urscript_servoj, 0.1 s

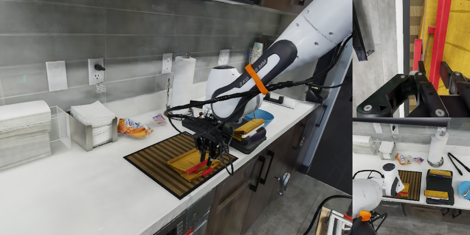R joints -4 9 -1 -138 0 147 90, 498 -48 50, -1 1 -100, 99 -11 -1, 27. Camera 181 638 538, 52 -75 -41, -79 -60 11
servoj([-0.0760, 0.1546, -0.0228, -2.3999, -0.0007, 2.5730, 1.5710])
rq_move(176)

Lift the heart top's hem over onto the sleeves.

servoj([-0.0756, 0.1138, -0.0253, -2.3606, -0.0041, 2.4933, 1.5766])
rq_move(177)
